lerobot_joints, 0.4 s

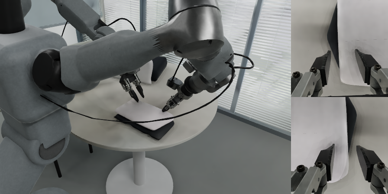R joints -93 -30 31 98 61 13 -57, 384 -287 66, 1 57 -82, 100 -1 1, 35. L joints 124 74 -80 -108 -100 16 10, 379 -150 65, 3 -57 -82, -100 -6 0, 36. Camera -289 -696 635, 66 51 -55, 61 -79 0
{"right_j1.pos": -93.3, "right_j2.pos": -29.9, "right_j3.pos": 30.9, "right_j4.pos": 97.6, "right_j5.pos": 60.7, "right_j6.pos": 13.2, "right_j7.pos": -56.8, "right_grip.pos": 35, "left_j1.pos": 124.2, "left_j2.pos": 74.1, "left_j3.pos": -79.9, "left_j4.pos": -107.8, "left_j5.pos": -100.0, "left_j6.pos": 16.1, "left_j7.pos": 9.9, "left_grip.pos": 36}

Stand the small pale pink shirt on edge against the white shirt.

{"right_j1.pos": -93.6, "right_j2.pos": -29.7, "right_j3.pos": 30.9, "right_j4.pos": 97.5, "right_j5.pos": 60.7, "right_j6.pos": 13.2, "right_j7.pos": -56.7, "right_grip.pos": 0, "left_j1.pos": 124.8, "left_j2.pos": 73.6, "left_j3.pos": -80.0, "left_j4.pos": -107.8, "left_j5.pos": -99.2, "left_j6.pos": 16.4, "left_j7.pos": 9.9, "left_grip.pos": 0}
